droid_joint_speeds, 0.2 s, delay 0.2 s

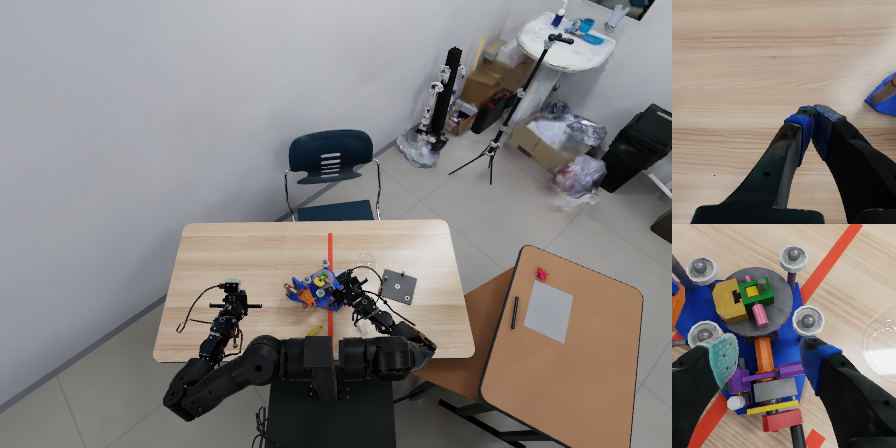R joints 16 33 -50 96 33 -11 -27, 330 -31 136, 67 45 -59, 56 -82 2, 38. L joints 54 -63 -29 120 -65 12 21, 266 294 217, 77 -2 -63, -2 -100 0, 0. Camera -172 -30 1359, 53 0 -85, -1 -100 -1

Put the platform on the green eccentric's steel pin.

[-0.34, 0.18, 0.21, -0.07, 0.12, -0.17, 0.39, 0.58, 0.00, 0.00, 0.00, 0.00, 0.00, 0.00, 0.00, 1.00]
